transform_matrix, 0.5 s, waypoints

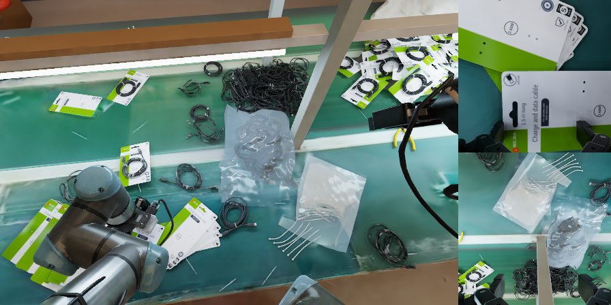R 376 -317 411, 47 2 -88, 0 100 3, 87. L 350 248 5, -9 5 -99, -88 47 10, 88. Camera 150 1 754, 51 -6 -86, -12 -99 0
right matrix: -0.881 0.004 0.473 0.376 0.015 1.000 0.020 -0.317 -0.472 0.025 -0.881 0.411; gripper: 0.087
left matrix: -0.473 -0.877 -0.085 0.350 -0.881 0.470 0.053 0.248 -0.007 0.100 -0.995 0.005; gripper: 0.088

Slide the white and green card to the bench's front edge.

left matrix: -0.470 -0.879 -0.086 0.323 -0.883 0.467 0.052 0.254 -0.005 0.101 -0.995 0.005
